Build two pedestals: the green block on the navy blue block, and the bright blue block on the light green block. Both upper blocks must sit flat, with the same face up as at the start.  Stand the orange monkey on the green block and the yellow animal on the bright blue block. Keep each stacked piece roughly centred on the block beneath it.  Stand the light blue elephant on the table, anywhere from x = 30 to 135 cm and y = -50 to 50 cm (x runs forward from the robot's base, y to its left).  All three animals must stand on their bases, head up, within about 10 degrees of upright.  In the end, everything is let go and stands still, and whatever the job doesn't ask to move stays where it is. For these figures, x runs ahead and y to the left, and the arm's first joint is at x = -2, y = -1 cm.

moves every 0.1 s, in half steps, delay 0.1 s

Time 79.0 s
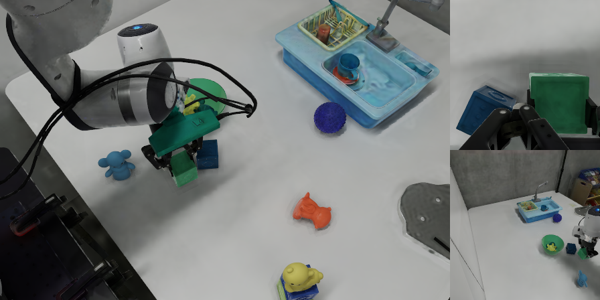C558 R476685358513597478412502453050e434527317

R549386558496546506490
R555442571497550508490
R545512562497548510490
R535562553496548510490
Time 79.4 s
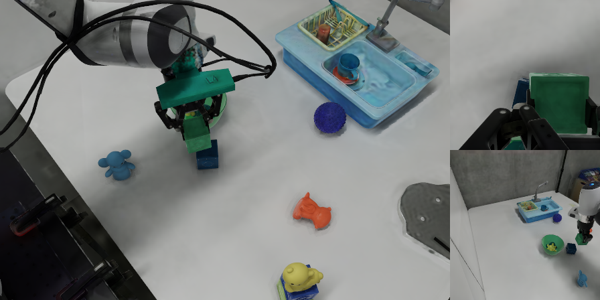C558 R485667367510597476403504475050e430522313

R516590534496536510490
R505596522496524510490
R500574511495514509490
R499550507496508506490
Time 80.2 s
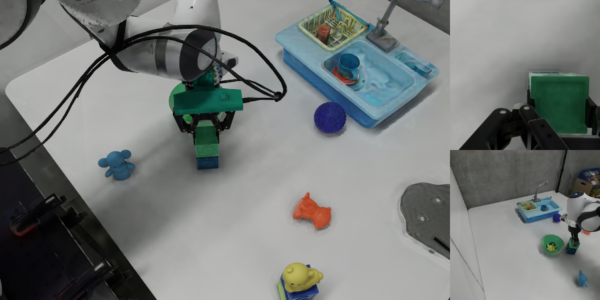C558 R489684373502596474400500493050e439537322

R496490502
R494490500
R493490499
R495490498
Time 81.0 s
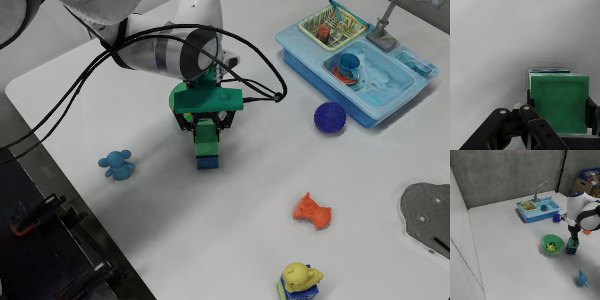C558 R489684374501597475400500495050e439537322

R496494495
R497496497
R497498497
R495500498
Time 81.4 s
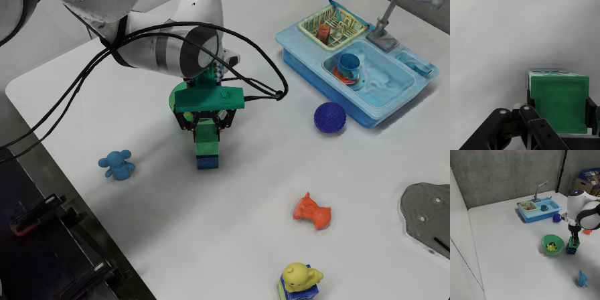C558 R489683373501597474400499494050e439536321

R495502498
R496502500
R497502499
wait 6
R501508502
R502516504499500498490
R501520502
R501522502
R503520503
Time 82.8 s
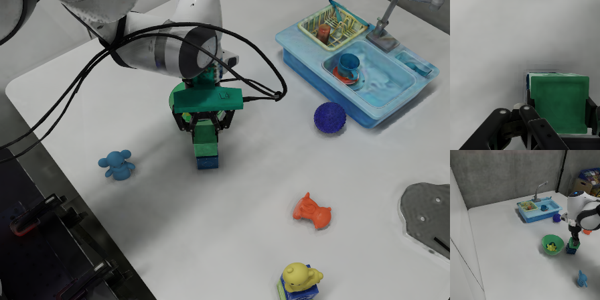C558 R488683373500596473400498494050e439536322

R506520504
R509518505
R509518505
R509516505
R509516505
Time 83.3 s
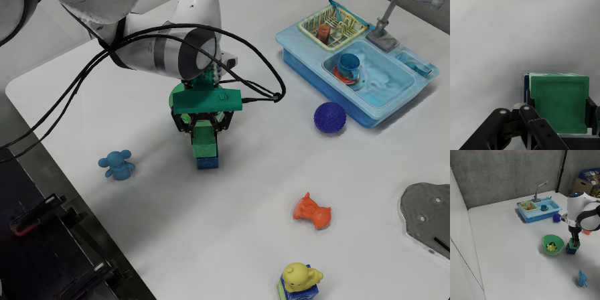C558 R488684372500596473400498494050e439536322

R509512507
R511508506
R511502506
R509500505
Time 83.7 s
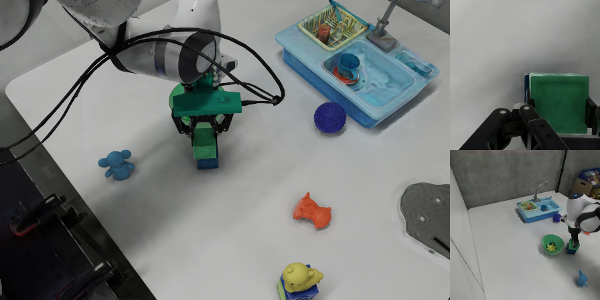C558 R488686373500596473400499494050e439537322

R505498502499500498538
R502498499500500500538
R499500498500500500538
R499500498500500500531
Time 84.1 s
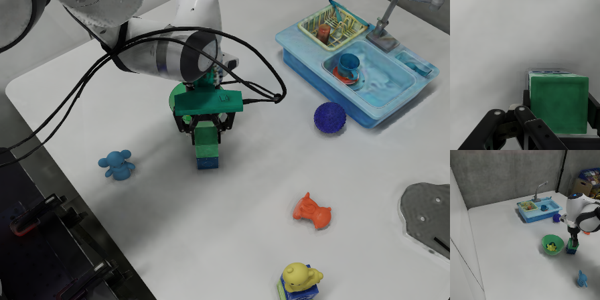C558 R489686374501596474400500494062e440538323

R497500499500500500521
R497500499500500500512
hold
hold
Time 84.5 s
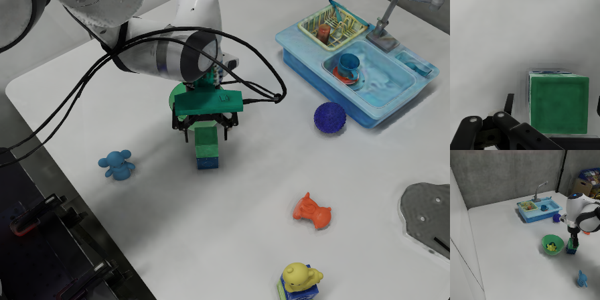C558 R489686374501596474400500494088e440538323

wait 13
R497482503
R494466507499500503500
R500432515501504502500
R505400522502510504500
R521402504499534507500
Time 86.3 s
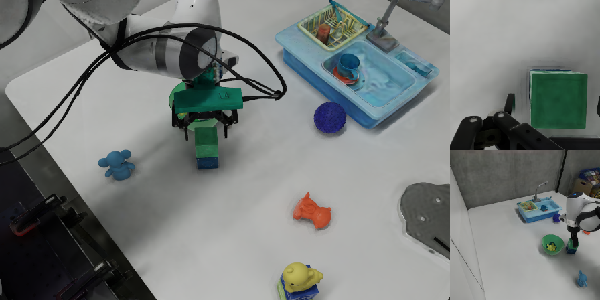C558 R489683375502597474400501494088e439537322

R536418487500556511500
R553452465500572515500
R564480450500580517500
R573500442501582519500
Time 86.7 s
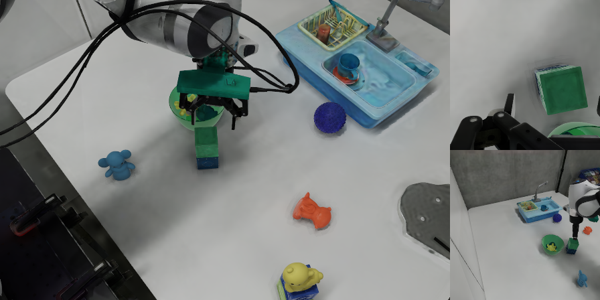C558 R495672373493597475402499520088e439533319

R577512445501582519500
R584520446501580519500
R591524448503580518500
R597526447503580518500
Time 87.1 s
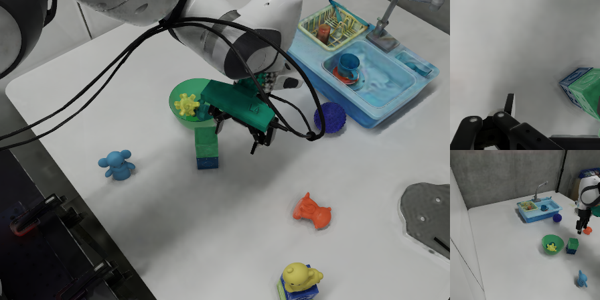C558 R507672361479596481419493558088e445537313

R603528445503580518500
R607528444506578519500
R608530443506578519500
R609532445508578519500
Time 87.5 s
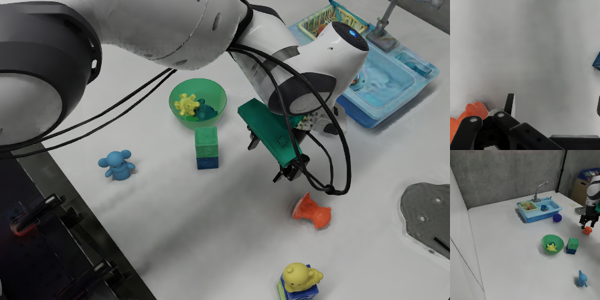C558 R522676349468595493449490586088e454546308

R610532446508578519500
R608534452508580519500
R607534454507580517500
R602536458507582517500
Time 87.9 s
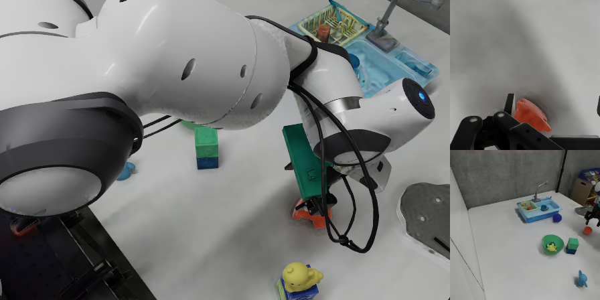C558 R537680337463593508489487598088e462558300

R597536463509582516500
R586534472509582516500
R577534477509580516500
R560530488510574513500
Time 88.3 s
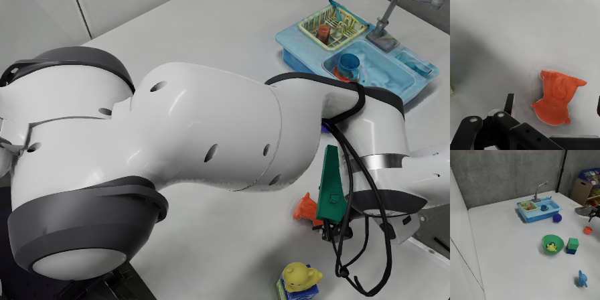C558 R550686329465591524531487594088e466572293

R549526497510568513500
R537522506508556510500
R532520511507548508500
R522520517509536505500
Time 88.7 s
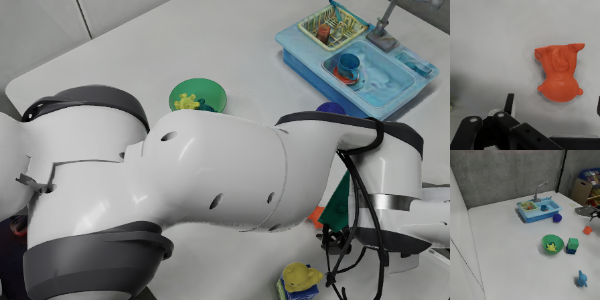C558 R555691326470588536561489579088e468580289

R516520519508526503500
R511512517507516501500
R508504514509510501500
R508498514509506501500
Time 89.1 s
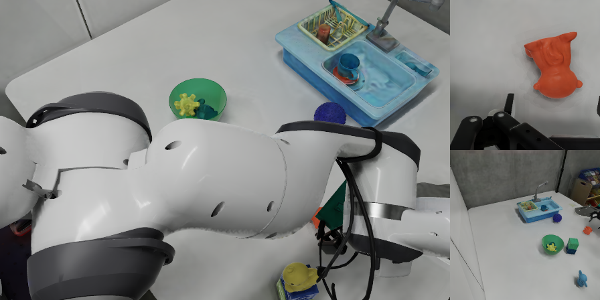C558 R557694326473588539570490571088e468581289

R507494512509504501500
R507494512509504501500
R507494512509504501500
R506496510506502500500
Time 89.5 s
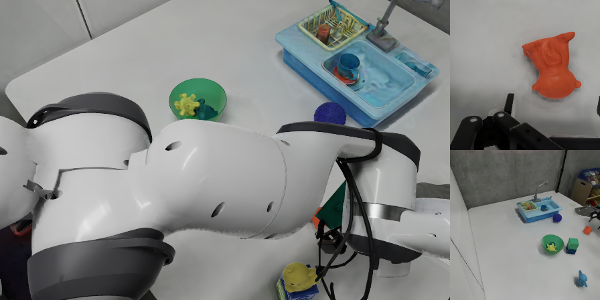C558 R557694327473588540571489570088e468582289

R507498506
R505498502
hold
hold
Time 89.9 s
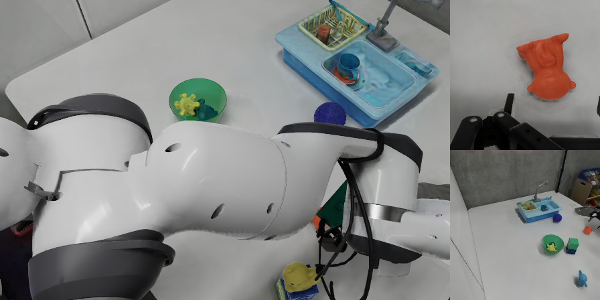C558 R558694328474587542571488569088e468582288

hold
hold
R496498502
R496498502
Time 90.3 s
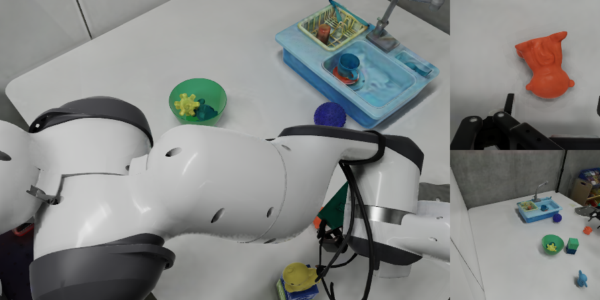C558 R558694328475587542572488569088e468583288

R496498500
hold
hold
hold
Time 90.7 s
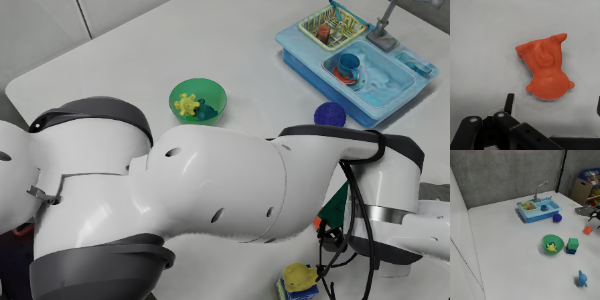C558 R558694328474587543571488569088e468583288

R496512506
R493524514
R493536525
R498544531497500497500
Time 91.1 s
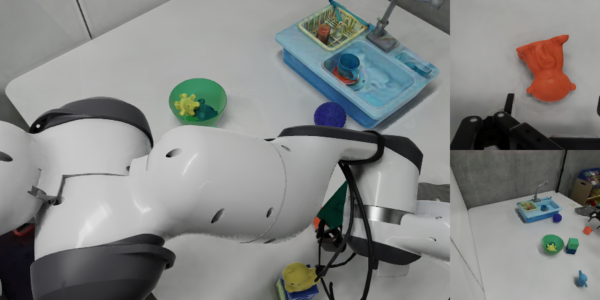C558 R557695329473586543571488569088e468584288

R499546530
R501544528
R500538515497502497500
R500532504
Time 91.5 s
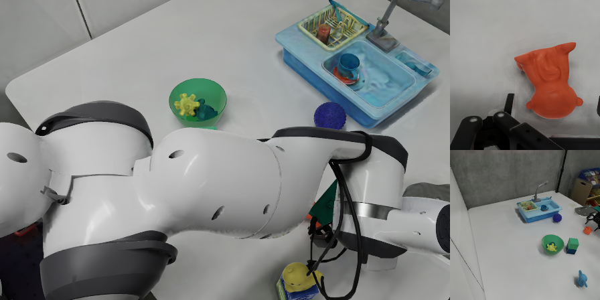C558 R554701333472586542570488571088e467587290

R504520498
R508512499
R511506500
R513504499
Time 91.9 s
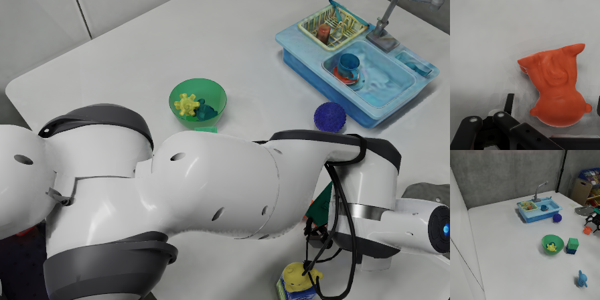C558 R553703333471586542570489571088e467589291

R511504500
R511506500
R508504499499504498460
R504504500500502500460
R503504501498502501460
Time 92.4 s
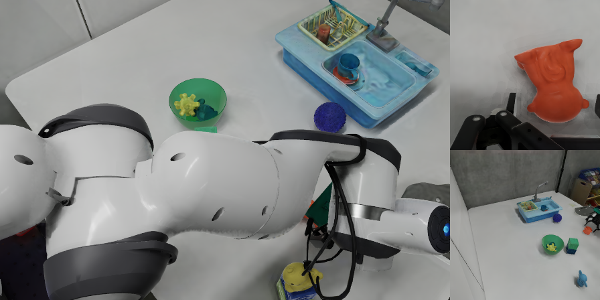C558 R555703333473587542570488570079e467589291

R503504501498502501460
R500502500498502501460
R496506500499502503460
R497504499498502501460
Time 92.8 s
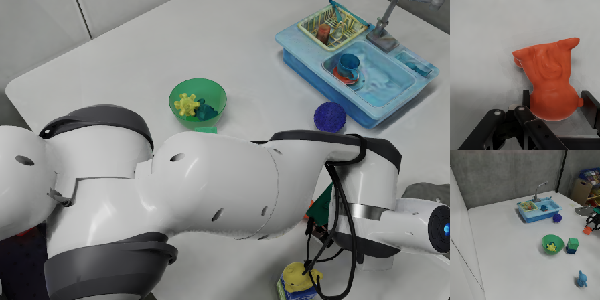C558 R555703333474587542571488570058e467589291

R497504499498500501460
R497504499
R496504500
R497504499
R497504499
R496504500
R497504499
R496504500
R496504500
R496504500
R496504500
R496504500
R496504500
R497504499
R497504499
R497504499
R497504499
R497504499
R497504499
R497504499
R493494499
R491484499
R488454503495500498490
R485424506493500492490
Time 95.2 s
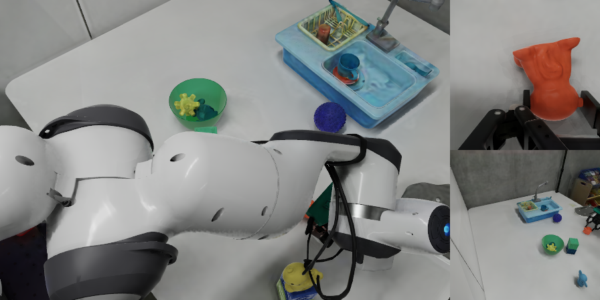C558 R555703333474587542571488569057e467587291

R471388514482502482490
R457356516474504474490
R431340517467506468490
R402340514463506468490
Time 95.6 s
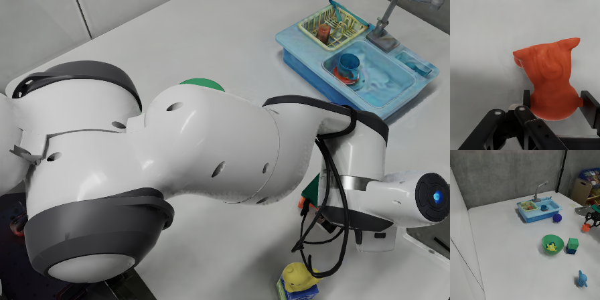C558 R559693338487592536571483569057e465572296

R355368505460508471490
R319408492458510476490
R306436484458510476490
R312440484459510474490
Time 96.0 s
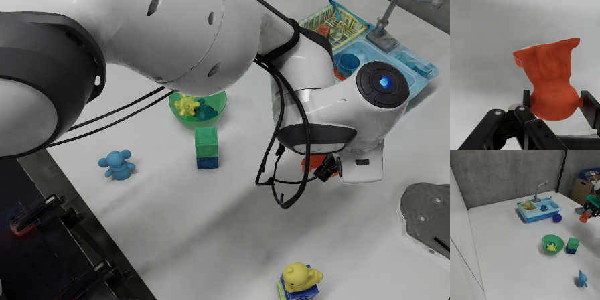C558 R554671349510598519569479570057e452545309

R338424499460510466490
R357408515465510462490
R367412524468510463490
R397434512480508473490
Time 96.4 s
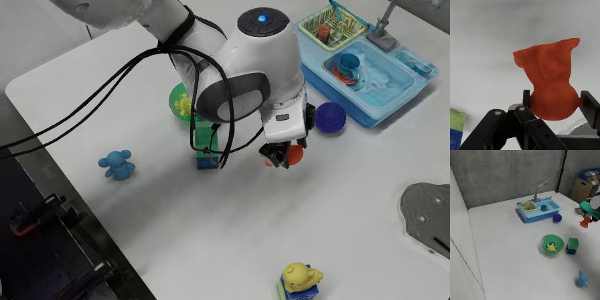C558 R534664353529596496568482571057e431531324

R405448511480508473490
R435466490486508482490
R433470495479508476490
R422474510472510468490
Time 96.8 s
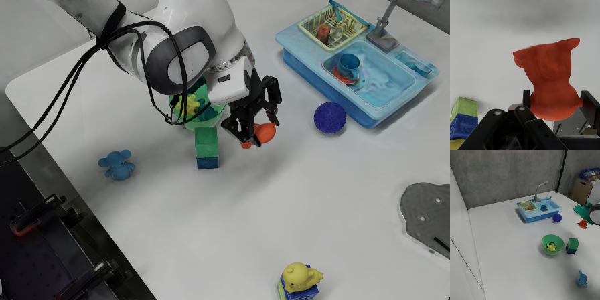C558 R521656359542590486567480572057e409529336

R410482522464510461490
R401488532460512454490e291606585
R408498529455512449490
R423502518452514446490
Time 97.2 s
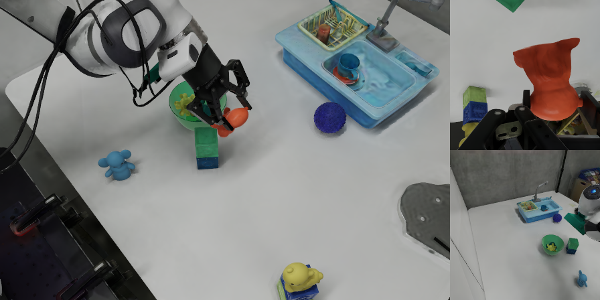C558 R506653368556578473565478573057e384537346

R445508507451514444490
R464510506451514442490
R481514501455514447490
R494516496458512450490
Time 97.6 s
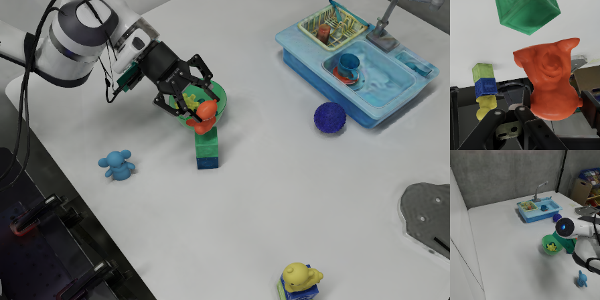C558 R492656374572554456562477575057e359558351

R503524490464512461490
R505530487470512469490
R508530482477512481490
R507526480485512489490
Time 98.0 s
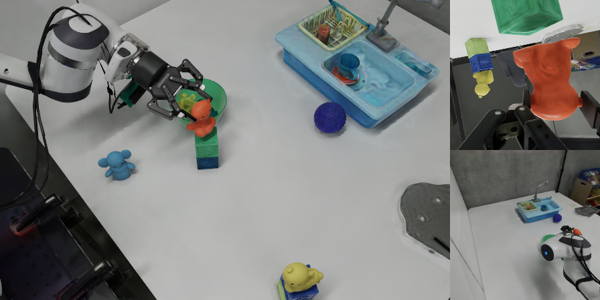C558 R490659376580530449558475577057e351578352

R506516478490512496490e529508512
R505508474494512500490e529488514
R504506472495512504490
R503504471497514508490
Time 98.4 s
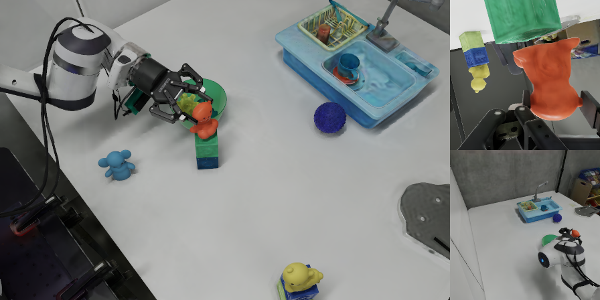C558 R490661377583523448556475579057e352585352

R502504469497514508490
R501506470497514508490
R498506475499512509490
R495506483499508509490
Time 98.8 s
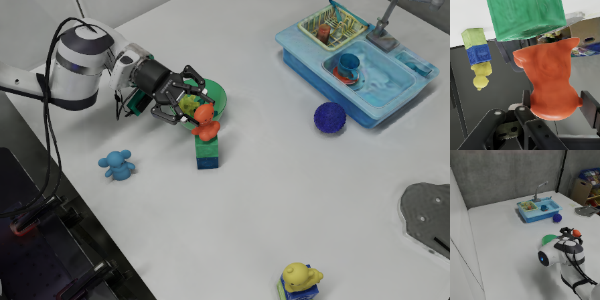C558 R491661375581522446559476577057e353585353

R494502491500506506490
R492500497
R493500499
R496502500
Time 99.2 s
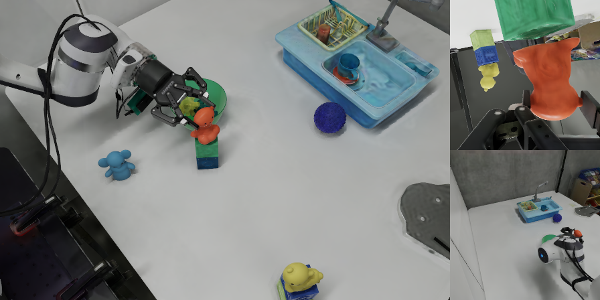C558 R491662374578525443562477575057e355582354

hold
R503502497
R504500498
R506498498
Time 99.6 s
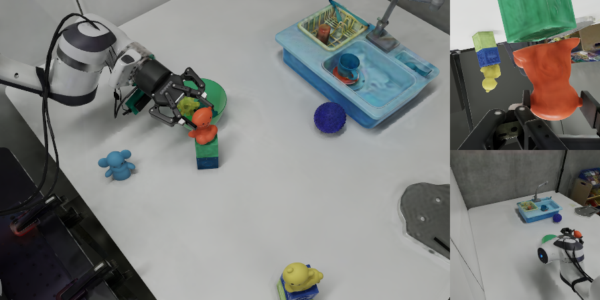C558 R490662374578525443562477575057e355581354

R506496498
R506496498
R506498498
R506498498
R504496500
R503496501
R502496504
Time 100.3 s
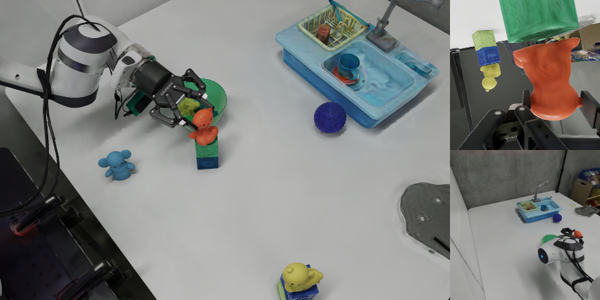C558 R490662373578524442562478575057e355582354

R502496504
R500496504
R500498504
hold
hold
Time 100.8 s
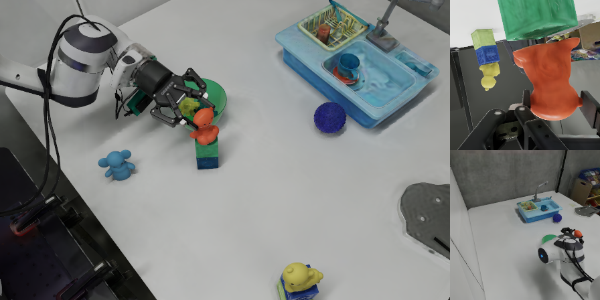C558 R491662373578524443562478575057e355582354

hold
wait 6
R503508503500500500490
R506516504497500499490
R506518504
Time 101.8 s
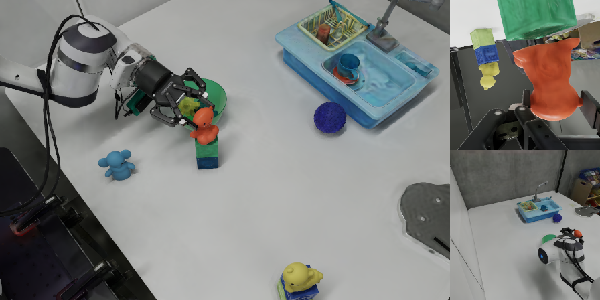C558 R491662374579524443562478576057e355582354

R505520502e521500509
R503518503e521494509
R503514501
R502510504
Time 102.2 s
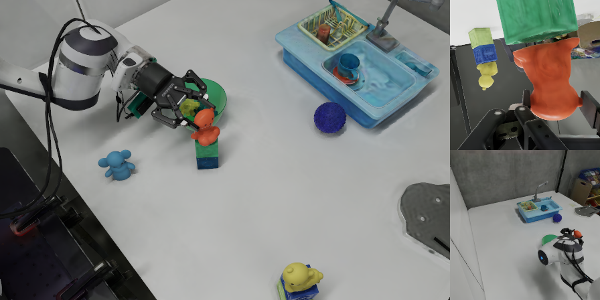C558 R491663374579522443561479576057e355584354

R501510502
R501510502
R498510501
R497506499
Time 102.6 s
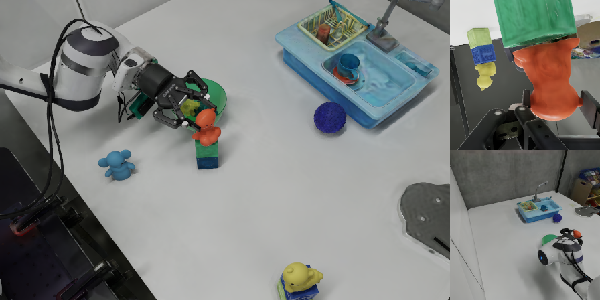C558 R492664374580522444560479577057e356584355

R493502499
R493498499
R490496497
R493498499501502502531
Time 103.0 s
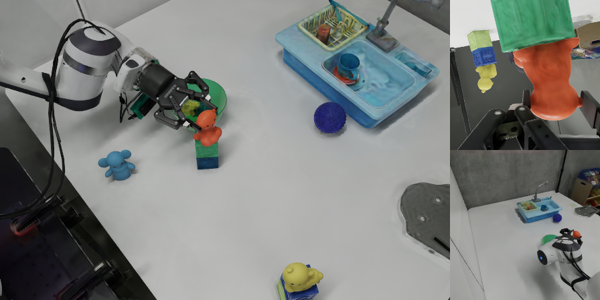C558 R492664374579522443561478576057e358583355

R497500497500502500531
R500500496500500500531
R502502495498500501523
R503502497498500501514
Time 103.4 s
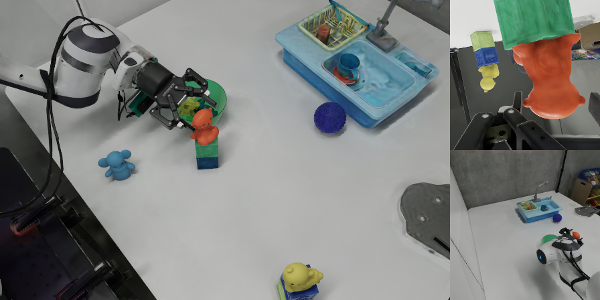C558 R491664374578523442562478575078e358582355

R501500497500498500505
hold
hold
hold
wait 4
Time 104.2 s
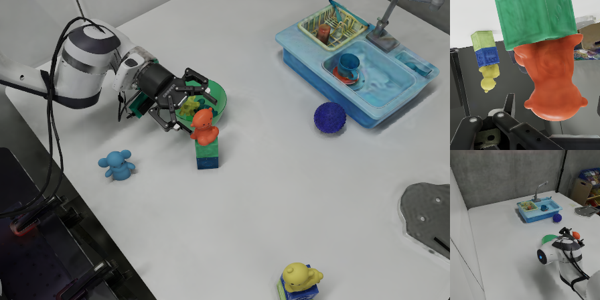C558 R491664374578523442562478575088e358582355

hold
hold
hold
R503498501
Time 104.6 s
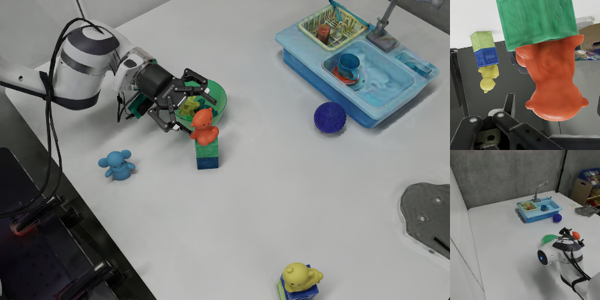C558 R491665374579523443561478576088e357582355

R503498501
R504498500
hold
hold
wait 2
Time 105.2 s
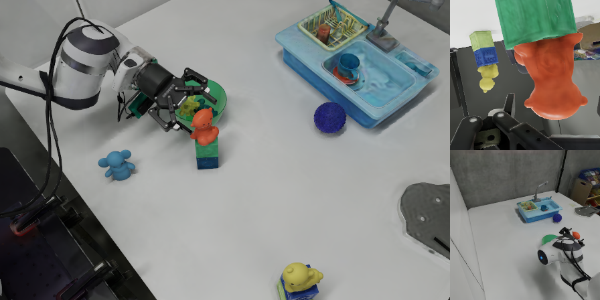C558 R491664374579523443561478576088e357582355

hold
R484498513
R469494525
R444476549
R423458566
R429428553e475442486
R443406530498506501500e476428484
